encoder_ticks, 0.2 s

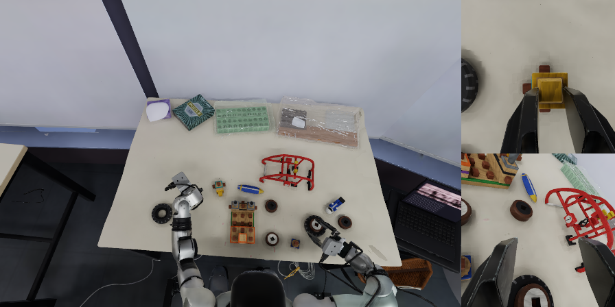R joints -73 -96 128 14 47 -72 3, 260 -228 134, 66 69 -30, 71 -43 56, 51. L joints -63 35 0 36 -90 56 78, 393 255 80, 41 29 -86, 63 -78 3, 19. Camera 71 60 1021, 48 2 -88, 4 -100 0
1222,958,3505,2211,2585,1224,2085,51,1336,2444,2051,2458,1020,2688,2930,19

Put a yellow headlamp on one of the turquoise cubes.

1222,958,3505,2211,2585,1224,2085,51,1340,2443,2049,2459,1022,2687,2928,4
